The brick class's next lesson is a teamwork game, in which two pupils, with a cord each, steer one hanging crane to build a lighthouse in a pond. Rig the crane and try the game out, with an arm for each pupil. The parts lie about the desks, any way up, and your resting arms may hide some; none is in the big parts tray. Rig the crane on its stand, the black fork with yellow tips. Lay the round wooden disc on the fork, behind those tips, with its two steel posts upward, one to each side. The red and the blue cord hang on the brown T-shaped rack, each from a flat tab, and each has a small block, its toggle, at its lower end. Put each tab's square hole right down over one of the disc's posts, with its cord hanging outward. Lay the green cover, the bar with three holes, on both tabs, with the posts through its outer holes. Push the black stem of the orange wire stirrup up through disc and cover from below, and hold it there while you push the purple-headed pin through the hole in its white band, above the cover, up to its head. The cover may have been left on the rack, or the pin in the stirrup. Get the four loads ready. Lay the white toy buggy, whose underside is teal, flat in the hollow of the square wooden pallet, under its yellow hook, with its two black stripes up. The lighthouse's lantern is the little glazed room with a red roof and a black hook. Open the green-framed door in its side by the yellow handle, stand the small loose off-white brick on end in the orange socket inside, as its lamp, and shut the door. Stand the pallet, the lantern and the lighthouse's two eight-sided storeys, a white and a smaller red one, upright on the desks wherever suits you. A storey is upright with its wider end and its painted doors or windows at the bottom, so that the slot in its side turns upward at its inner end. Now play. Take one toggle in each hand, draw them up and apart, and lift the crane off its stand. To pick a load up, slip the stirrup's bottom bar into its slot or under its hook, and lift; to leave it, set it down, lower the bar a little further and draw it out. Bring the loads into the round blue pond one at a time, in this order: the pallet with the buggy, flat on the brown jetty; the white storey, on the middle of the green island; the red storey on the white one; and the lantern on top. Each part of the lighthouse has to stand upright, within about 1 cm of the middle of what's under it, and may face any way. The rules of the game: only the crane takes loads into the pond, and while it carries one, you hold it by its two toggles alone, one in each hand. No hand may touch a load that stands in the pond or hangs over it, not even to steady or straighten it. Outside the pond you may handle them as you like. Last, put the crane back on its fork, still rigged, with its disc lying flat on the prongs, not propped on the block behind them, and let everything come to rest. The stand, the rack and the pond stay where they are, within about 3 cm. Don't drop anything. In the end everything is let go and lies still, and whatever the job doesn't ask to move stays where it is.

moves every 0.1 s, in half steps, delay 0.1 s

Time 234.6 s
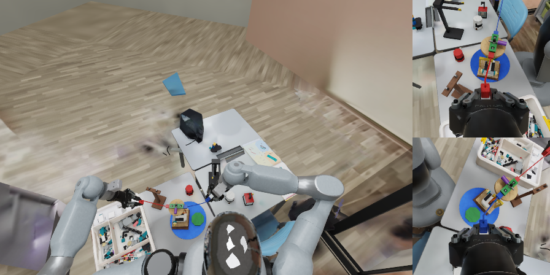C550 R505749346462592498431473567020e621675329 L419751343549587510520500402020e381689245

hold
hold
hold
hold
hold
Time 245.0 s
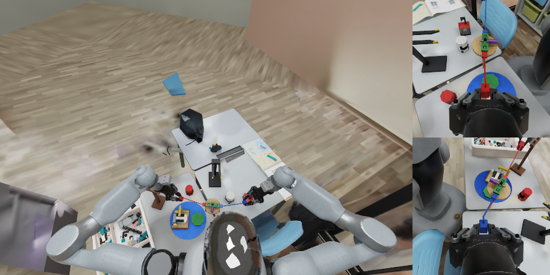C550 R559762349448585491464487592020e652686286 L472763355550587497493500400020e381693285

R551518528493512503490 L545514530499506498490
R555520527491512505490 L552520532499508498490
R553520524493512503490 L547518526498508501490e523490564
R553522521494512502490 L547518526498506501490e526486561
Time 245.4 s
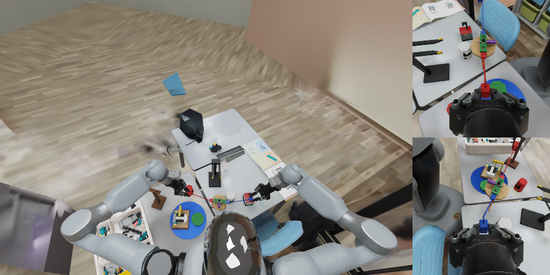C550 R569765354445583491471491595020e652687284 L482766361550586494488500401020e385693299

R554524518494512502490 L548520528500506500490
R547522513494510502490 L538518518500506500490
R539518510495508504490 L530516514500506500490
R533516509495508504490 L529516513499506498490
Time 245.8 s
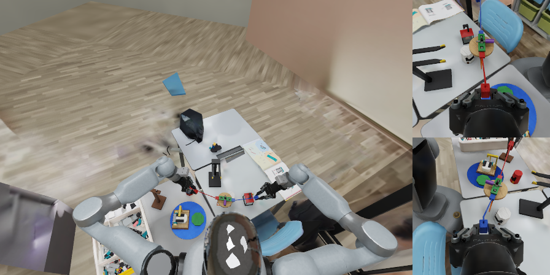C550 R578769357442581492478494597020e653688283 L492770367550586492484500401020e391693309

R532516508494508502490 L526516510
R525514505496506501490 L516510507498502501490
R521512504 L514508504498504501490e514488520
R517510502497504503490 L514508504e512486518
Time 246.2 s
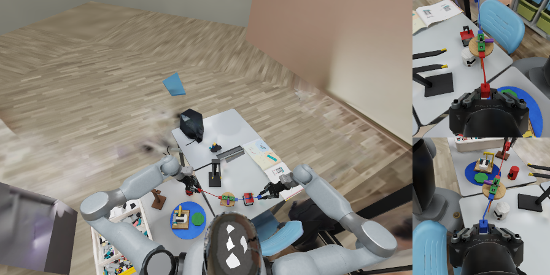C550 R582771359441580492481496598020e653689282 L495772368549586490482500402020e394693314

R514508501497506503490 L511506504500504500490
R517510502 L510506502
R514508501497504500490 L508506504
R514508501496506501490 L510506502500504500490
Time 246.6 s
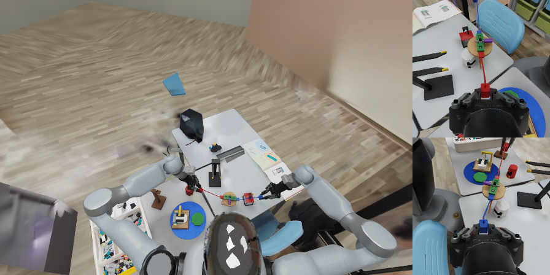C550 R584772359440580492484497599020e653689282 L497772370549586490480500402020e395692317

R513508500494506502490 L510506502
R510508500496504501490 L506504501
R506506501 L500504497
L499502496
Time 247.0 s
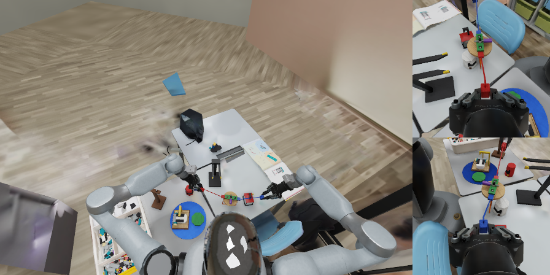C550 R585773359439579492486499599020e653689282 L499773370549586490479500402020e396692318

L499502496
R504502499 L500502497
L500502497
L499502496
L499502496
L500502497
L499502496
L499502496
L499502496e503492503
L499502496
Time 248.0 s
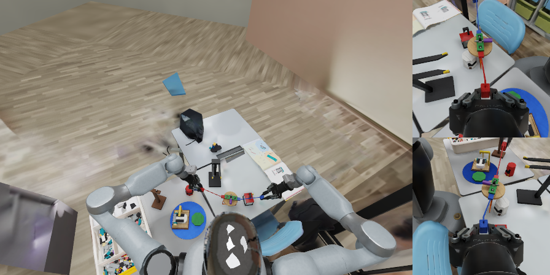C550 R585773359439579492487500599020e653689282 L498774370549586489479500402020e396692318

hold
hold
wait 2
R501498504 L503498500
R503498507 L504496502
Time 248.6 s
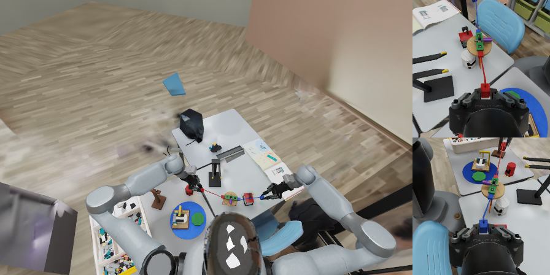C550 R586773359439579492487500599020e653689283 L498773370549586489479500402020e397691318

R505496519500498500490 L506496511
R504494527 L506496521500498500490
R505496537 L505496532
R506498539 L503498539
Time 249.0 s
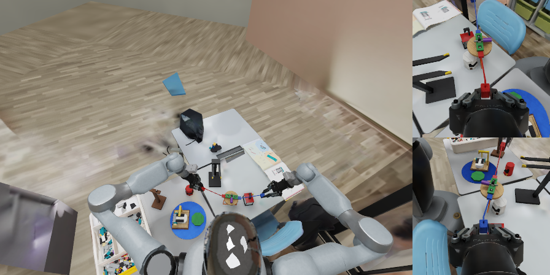C550 R587773365439579491486500599020e651689288 L500773374549586489479500402020e399690321

R504498540 L503498542
R503498539 L503498539e520486522
R501496527 L501494527e515484516
R501492517 L498492520
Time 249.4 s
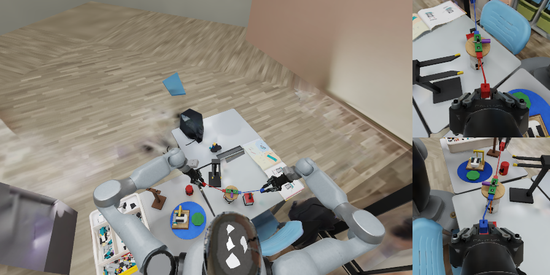C550 R588772371439579491486500599020e650688292 L501772380549586489479500402020e402689325

R501484507e496484508 L498486510
R498478504e498480504 L500482503
R499474506 L498478501
R498474504 L498474501
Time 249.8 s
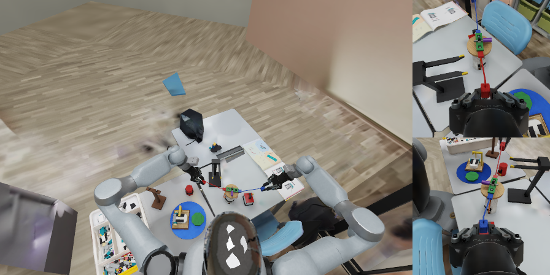C550 R588769371439579491486500599020e649687293 L501769381549586489479500402020e403688325

R498472504 L498472504
R498470507 L499474506
R499476508 L498480507
R499484508 L498486507
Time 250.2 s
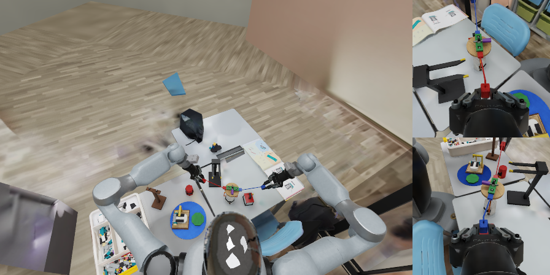C550 R588764372439579491486501599020e649685293 L501764382549586489479500402020e403685325

R499490506e497484505 L498494504e503486500
R498494504e497484505 L500496503e503488500
R501498504
R500496503
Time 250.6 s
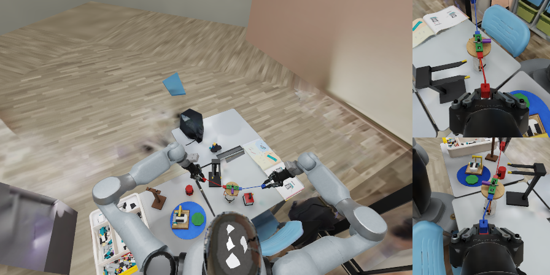C550 R588764372439579491486501599020e649683294 L501763382549586489479500402020e403684325

R500496503
R500496503
R500498503
R500498503
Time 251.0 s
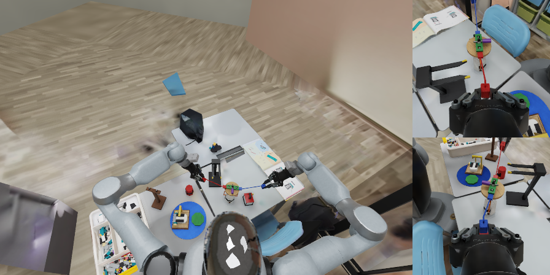C550 R588764372439579491486500599020e649683294 L501763382549586489479500402020e403684325

hold
hold
hold
hold
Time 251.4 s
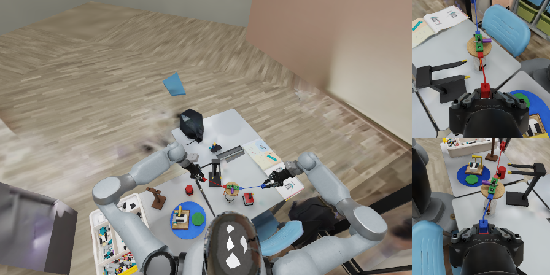C550 R588763372439579491486500599020e649683294 L501763382549586489479500402020e403684325

hold
hold
hold
hold
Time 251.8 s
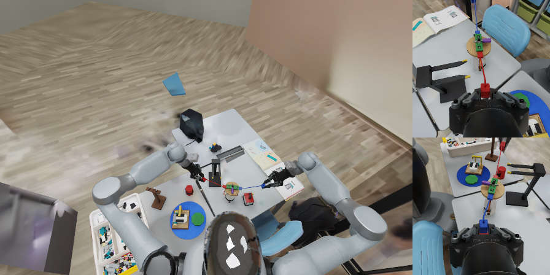C550 R588763373439579491486500599020e649683294 L501763382549586489479500402020e403684325

hold
hold
hold
hold
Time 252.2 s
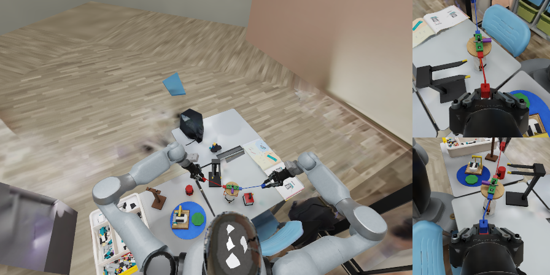C550 R588763373439579491486500599020e649683294 L501763382549586489479500402020e403684325

hold
hold
hold
hold
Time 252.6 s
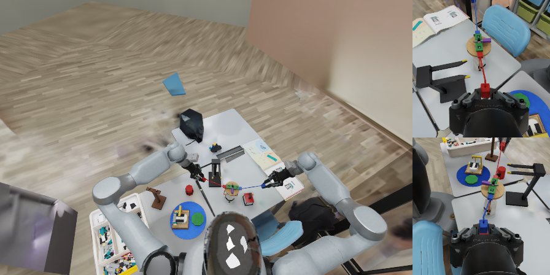C550 R588763373439579491486500599020e649683294 L501763382549586489479500402020e403684325

hold
hold
hold
hold
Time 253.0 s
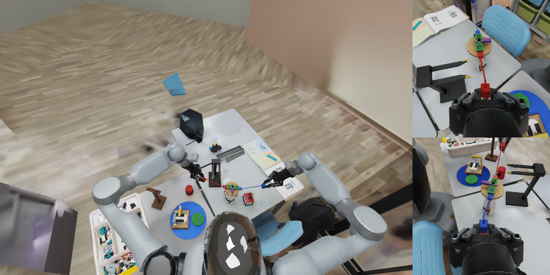C550 R588763373439579491486500599020e649683294 L501763382549586489479500402020e403684325

R500498500
R499498498503500500490 L499500498502498499490
R495496497 L495496497
R492496493 L492494491502498499490
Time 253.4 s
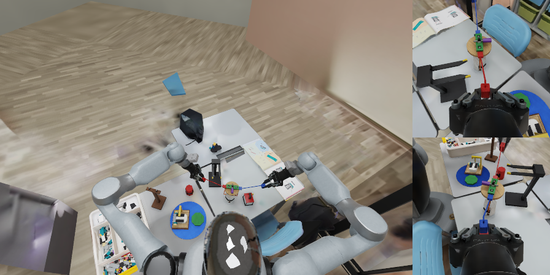C550 R587763372439579492486499599020e649683293 L500763382550586490480500402020e402684324

R487490493503500500490 L488488489503496497490
R482486491 L485484484503496497490
R476482486503500500490e503482485 L477480478502496496490
R469480484e503482485 L473478473503496495490
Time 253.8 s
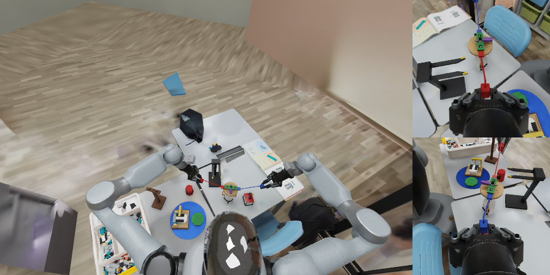C550 R583760371439579494486497599020e650682290 L495760378552585493484502401020e396684316

R461478477504498499490 L465476469505494496490e462488443
R454478475 L460474463503494497490e462486438
R449476472503496500490 L455478457503494497490
R446478472504496499490 L451480452503494497490
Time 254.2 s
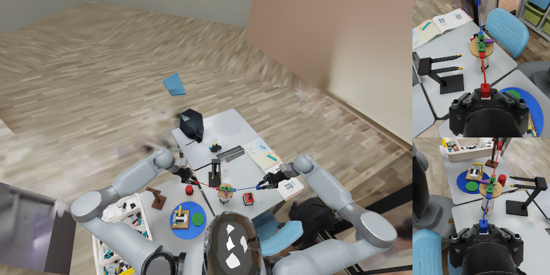C550 R575756366439579495485495599020e651680288 L487756372553584498488505401020e389683306

R466486481 L469488468
R465490479503496500490 L470490470503496497490
R455490477 L457488460503494497490
R461490480 L465490469
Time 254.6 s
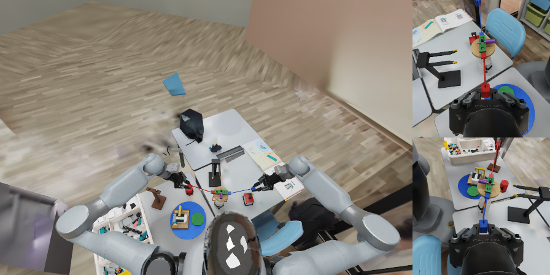C550 R567754362440580495484493598020e651680287 L478754365555584502493507401020e384685293

R460492479503496500490 L469494468502496496490
R450496476506496501490 L456496458503494497490
R460496476 L465498469502494499490
R460500476 L469498468503496497490
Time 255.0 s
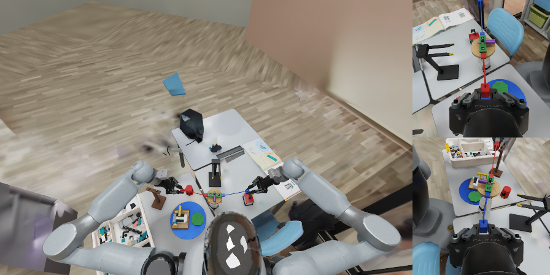C550 R557753358439579496482491598020e651679287 L470753358556583505497508400020e380689277

R451502475503498500490 L457502460503494497490
R461502477 L466502471503496497490
R460506476 L469504468503496497490
R450510476503498500490 L456508461503494497490
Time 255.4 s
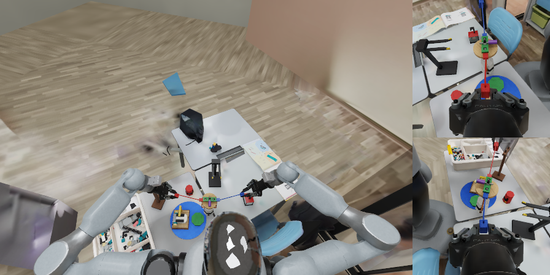C550 R551753355439579498482489598020e651679288 L463754352556582509501510400020e379692265

R461508475 L467504472
R465510476 L474504475503496497490
R464512481501498502490 L469508471504496499490
R470510478e499512508 L474506477
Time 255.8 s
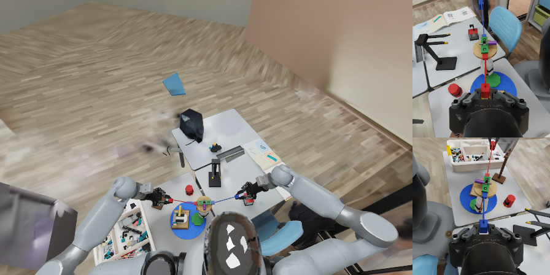C550 R542755351439579498480487597020e650679289 L455756345557581513506512401020e380696253

R476508483 L483504483503498497490
R476508486502500499490 L482506484
R477508485 L481508482502496499490
R486504489 L490504488
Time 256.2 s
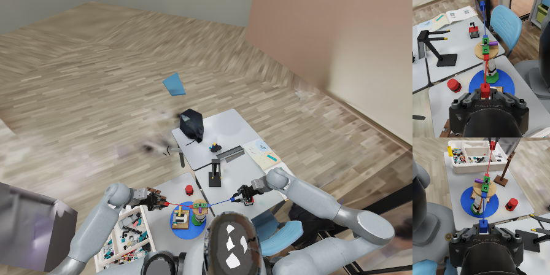C550 R538756348439579498479487597020e650680291 L451757342558580515508513401020e381698245

R489506493501500502490 L492502491
R489506493 L494502492502500499490
R488506489 L491504492
R491504492 L491504492502498499490
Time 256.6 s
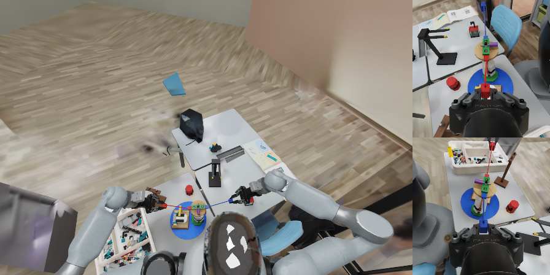C550 R536757348438579499480485597020e649681292 L449757340558580516509514401020e382699241

R492504493 L495502494
R492504493502500499490 L495502494
R491506492 L494504492504500499490e505488481
R492504493503500500490 L496502495e505486481
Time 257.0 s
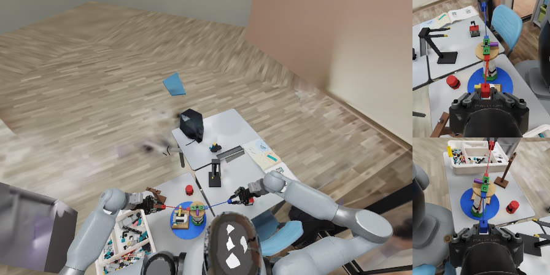C550 R534758347439579500480485597020e649681292 L447758339558579518510515402020e383699238

R497504497 L500498497502498499490
R499502496
hold
hold
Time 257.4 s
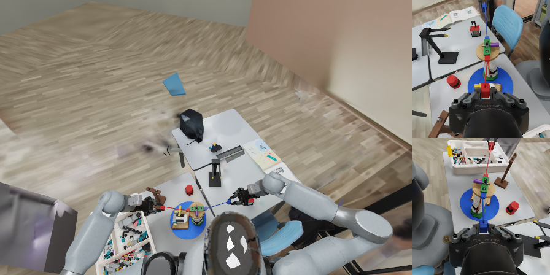C550 R534758346438579500480484597020e649681292 L447758339559579519511515402020e384698236

hold
hold
hold
hold
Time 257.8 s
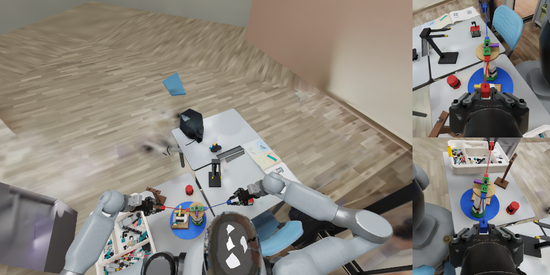C550 R534758346439579500480484597020e649681292 L447758339559579519511515402020e384698236

hold
hold
hold
hold
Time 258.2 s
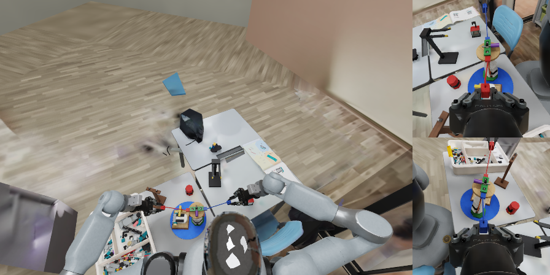C550 R534758346439579500480484597020e649681292 L447758339559579519511515402020e384698236

hold
hold
hold
hold
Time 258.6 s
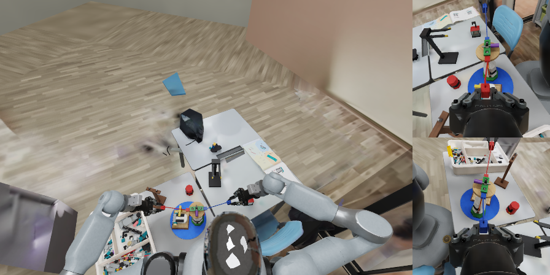C550 R534758346439579500480484597020e649681292 L447758339559579519511515402020e384698236

R501502502 L500502500
R501504502 L500504500
R501508502 L501510502
R501512502 L501514502
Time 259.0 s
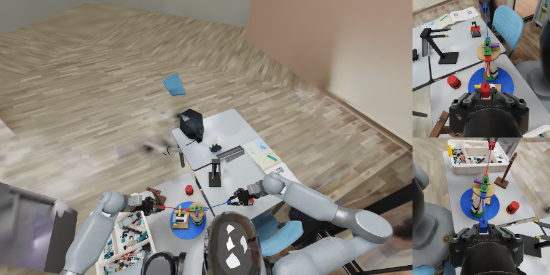C550 R534758346439579501480484597020e649681292 L447758339559579519511516402020e384698236

R501516502 L500516500
R501518502 L498518501
R501518502 L500520503
R501518502 L501520502
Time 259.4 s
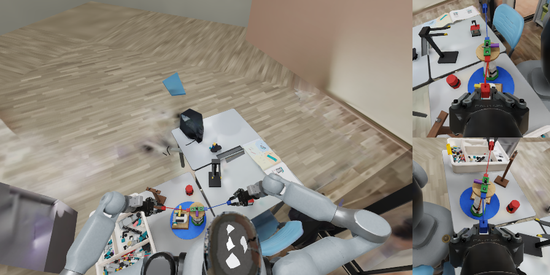C550 R534762347438579501480484597020e649682293 L448762339559579519511516402020e383698237

R501518502 L500518500
R500518500 L498518501
R500520497500502500490 L498520504
R501522494 L500522503500502500490
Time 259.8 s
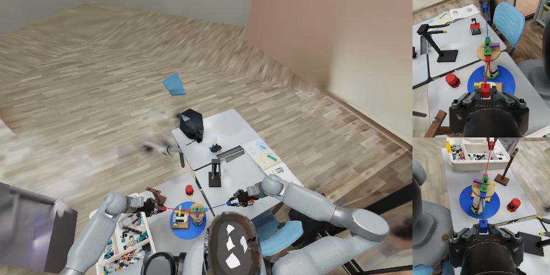C550 R534766347439579502481483597020e649683293 L448765340559578519511516402020e383696238

R500522487498502501490 L500522500500506500490e496486514
R500520484498504501490 L500522497e494486515
R500516472 L500516487
R501512463499502498490 L501510476498502501490
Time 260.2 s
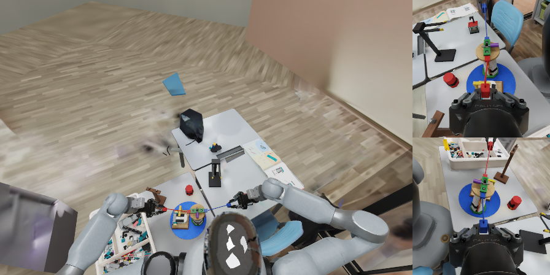C550 R535769345438579503483483597020e650684291 L447769339559579518509517402020e383695238

R500506462 L502506468
R498502463e510516474 L505504468
R499500470e508516475 L503502472
R496500480 L502500483
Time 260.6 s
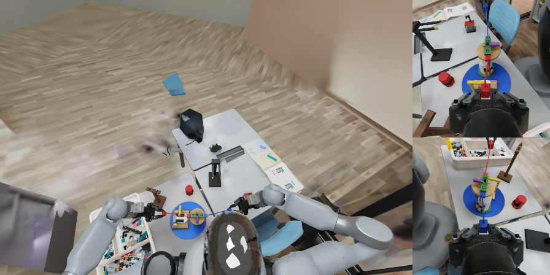C550 R535770338439579503484483597020e652686286 L448770334559579518508516402020e384695234

R499500483 L501500486
R500500484 L503500485
R500500484 L502502483
R499500483 L501502486
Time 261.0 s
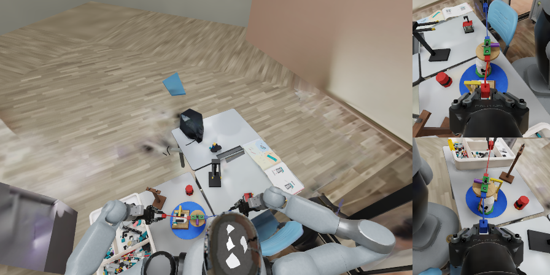C550 R535769336439579503484483597020e653687284 L448769331559579518508516402020e386695231

R499502486 L501500486
R500502487 L503500487
R500502487 L501502489
R500500490 L501502492
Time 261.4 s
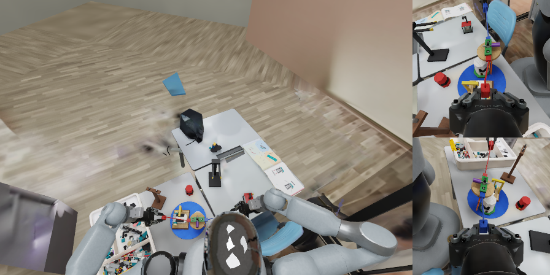C550 R535769333439579503484483597020e653687282 L448769329559579518508516402020e387695228

R498500494 L501502494
hold
hold
hold
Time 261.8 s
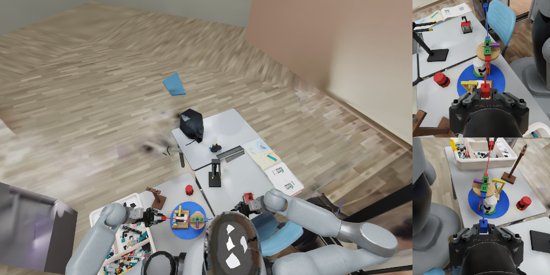C550 R535769333439579503484483597020e653687282 L448770329559579518508516402020e387695228

hold
hold
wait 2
R500496500498498501490 L502494499499496496490
R500490500498496501490 L502490499499490493490
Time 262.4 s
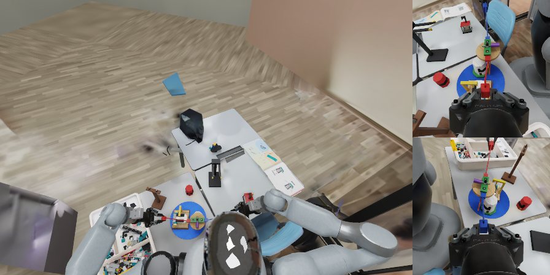C550 R535769332439579502483484597020e653687282 L448769328560578518509516402020e388695226

R501476504498496501490 L500478497499484493490
R499464506498494501490 L502466499499484493490
R499452508498494501490 L501452504501484492490
R498444510498494501490 L501444507501484492490
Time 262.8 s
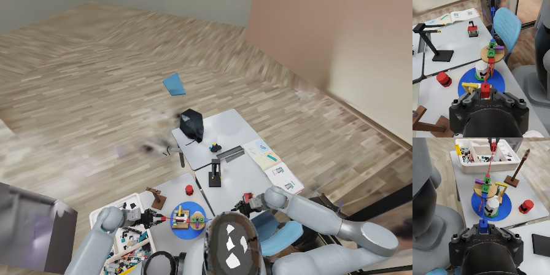C550 R535763332438578497479487597020e653686283 L449763327562575524521513403020e390696221

R495438517500496503490 L497438515499484493490
R492434519500498503490 L495434525499486493490
R489436524498500501490 L487436539499488496490
R486440530498500501490 L482442548499490496490
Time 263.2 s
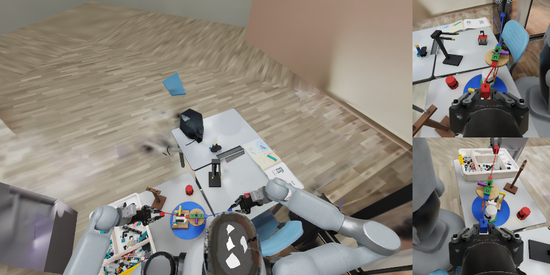C550 R533751334437577494477489597020e652683286 L448751331563572529531510406020e391698221

R482454535498502501490e488498533 L479454560499494496490
R481466536497504503490e488500533 L476466566497496497490e465480567
R485480523 L482478548e475478549
R486490524498504501490 L479488550498498501490
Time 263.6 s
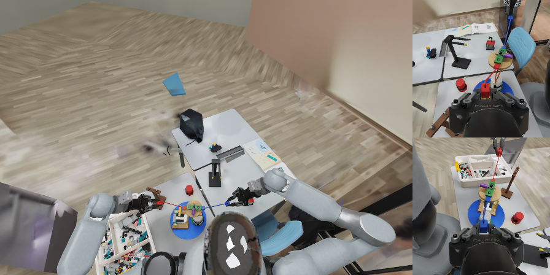C550 R529744340436576494479491597020e649682293 L444743343564571529534508406020e385696234

R478492530498506501490 L478492564496500501490
R479492528498506501490 L479492560
R480500526497504503490 L477498560497500503490
R477506532497504503490 L476504566495502504490
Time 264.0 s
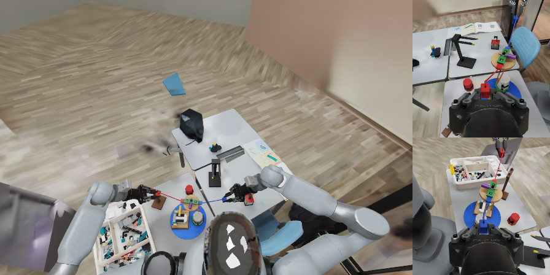C550 R525743345435576495483492598020e647681297 L441743353564573526532506406020e381694245

R480508529497506503490 L479506560497502503490
R479514528497506503490 L477512560495502504490
R476520530497504503490 L476520563495504507490
R479518522e484492528 L482518554497504505490
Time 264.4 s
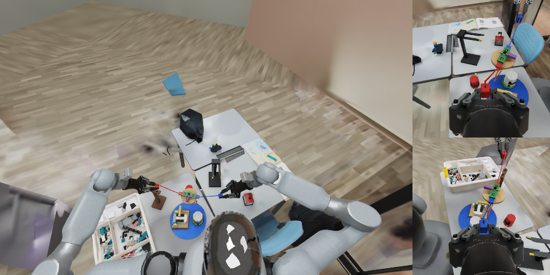C550 R520745351433574496486493599020e644681303 L437745366562576522529504404020e379692260

R482526522497504503490e485496525 L481524549497504505490
R481534528 L479534556496504508490
R485532520497502503490 L485530545495502507490
R485538517497502503490 L484534541496504508490
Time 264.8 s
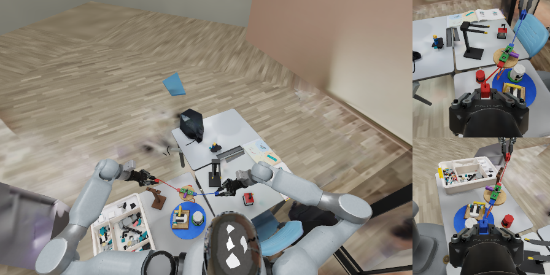C550 R515752356432573496488495599020e640683310 L434752376558580517525502403020e379691275

R484548521497502503490 L483546545496506511490
R487542516 L486540537496504508490
R488546517496502501490 L485542535496504508490
R485548517 L483546537496504511490
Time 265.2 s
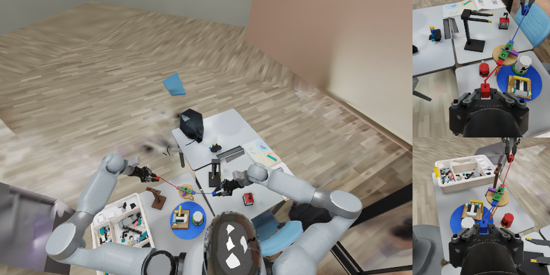C550 R513759360431572495489496599020e637686314 L431760383554583513521502402020e381691284

R490542510497500503490 L491538528496504508490
R493532511 L490528523499504508490
R494530512 L489528522498502510490
R492528506498498501490 L495524519498502507490
